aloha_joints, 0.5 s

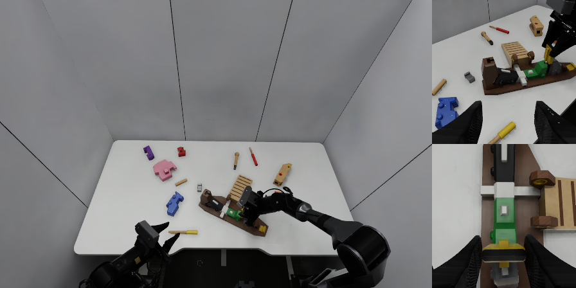R joints 33 91 -47 32 28 -58, 263 -73 110, 23 46 -86, 90 -43 1, 34. L joints -35 13 -17 -5 32 9, 141 188 225, 69 -59 -43, -66 -75 -2, 43. Camera -101 59 970, 63 -2 -77, 0 -100 2
[-0.604, 0.235, -0.293, -0.095, 0.565, 0.150, 0.43, 0.572, 1.597, -0.825, 0.552, 0.494, -1.010, 0.34]

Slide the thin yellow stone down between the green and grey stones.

[-0.496, 0.167, -0.284, -0.308, 0.673, 0.363, 0.44, 0.565, 1.606, -0.808, 0.559, 0.474, -1.017, 0.00]
